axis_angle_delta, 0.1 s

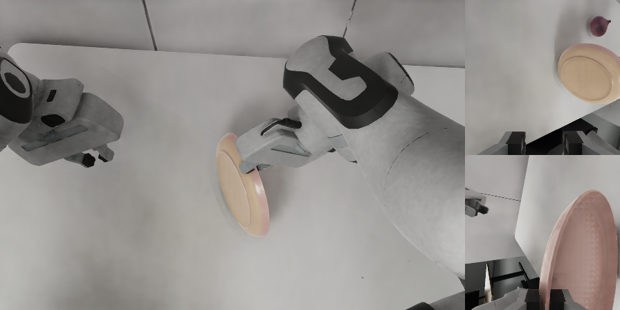R 447 22 192, -37 73 -57, 27 -51 -82, 7. L 437 273 223, -21 -57 -80, 7 -82 57, 29. Camera 149 32 1015, 36 2 -93, 7 -100 0

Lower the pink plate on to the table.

right position: -0.1 0.2 0.3; rotation: 0.51 0.85 0.10 0.4; gripper: 0.0
left position: 0.0 0.0 0.0; rotation: -0.69 0.66 -0.29 0.1; gripper: 3.1
